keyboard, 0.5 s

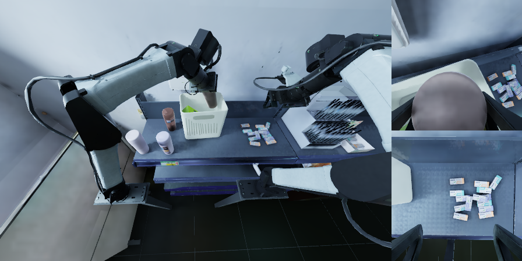R 340 296 364, -2 91 42, 100 0 5, 84. L 59 280 456, 37 70 61, 93 -24 -29, 63. Camera 553, 1 79 61, 100 -2 0

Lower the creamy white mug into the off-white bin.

L> d14 f63 w6 k3 j8 x18
